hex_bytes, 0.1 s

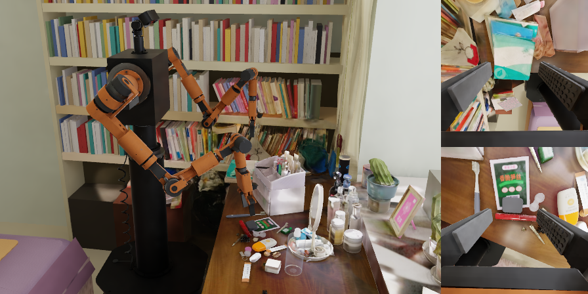R 119 875 1620, 17 98 5, 31 -1 -95, 72. L 167 720 2161, 2 100 0, -11 0 -99, 73. Camera 964, 0 34 94, 100 0 0

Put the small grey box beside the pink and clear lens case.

80181180A800800800032800800800800800800000
